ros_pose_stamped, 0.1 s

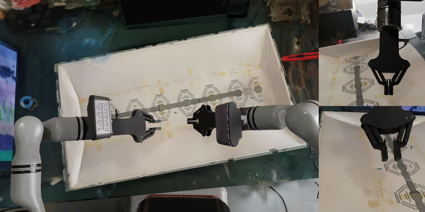R 297 -41 74, 10 69 -72, 99 0 14, 3. L 277 61 124, 13 -83 -54, -99 -7 -14, 13. Camera 152 14 867, 24 5 -97, 0 -100 -5
right_pose: {position: {x: 0.2965, y: -0.0409, z: 0.0744}, orientation: {x: -0.638, y: -0.673, z: -0.306, w: 0.214}}
right_gripper: {position: 0.0025}
left_pose: {position: {x: 0.2769, y: 0.0614, z: 0.1240}, orientation: {x: 0.617, y: -0.622, z: 0.390, w: 0.282}}
left_gripper: {position: 0.0134}

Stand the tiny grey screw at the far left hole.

right_pose: {position: {x: 0.2879, y: -0.0255, z: 0.0718}, orientation: {x: -0.628, y: -0.669, z: -0.325, w: 0.228}}
right_gripper: {position: 0.0000}
left_pose: {position: {x: 0.2721, y: 0.0444, z: 0.1129}, orientation: {x: 0.597, y: -0.636, z: 0.391, w: 0.294}}
left_gripper: {position: 0.0128}
